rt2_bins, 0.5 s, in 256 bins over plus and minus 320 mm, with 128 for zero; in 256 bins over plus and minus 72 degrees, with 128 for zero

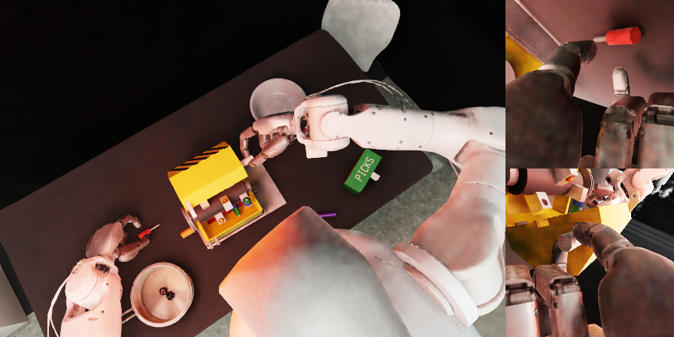R 390 -101 232, -19 74 -64, -84 21 50, 14, tips -48 -82 193, -46 -104 195, -28 -77 96, -8 -81 89, 10 -88 81. L 456 226 41, -6 -46 -89, 99 6 -10, 28, tips -52 74 195, -51 111 195, -29 79 95, -10 81 92, 9 87 81. Camera 188 45 1038, 22 -17 -96, -61 -79 0

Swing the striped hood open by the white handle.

0 139 127 131 128 128 128 255 128 128 128 128 128 128 128 128 128 128 128 128 128 128 128 128 128 128 128 128 128 177 128 128 128 128 128 128 128 128 128 128 128 128 128 128 128
